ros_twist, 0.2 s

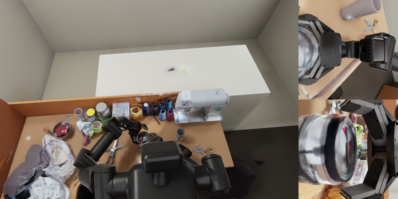R 340 70 54, 49 84 -25, 86 -50 0, 107. L 334 62 124, -38 -66 -64, -86 50 -1, 107. Camera -94 38 1325, 53 -2 -85, -8 -100 -2

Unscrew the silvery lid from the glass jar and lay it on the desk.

right_twist: {linear: {x: 0.009, y: 0.020, z: -0.005}, angular: {x: 0.00, y: 0.00, z: 0.00}}
right_gripper: {position: 0.107}
left_twist: {linear: {x: 0.000, y: 0.000, z: 0.000}, angular: {x: 0.00, y: 0.00, z: 0.00}}
left_gripper: {position: 0.107}
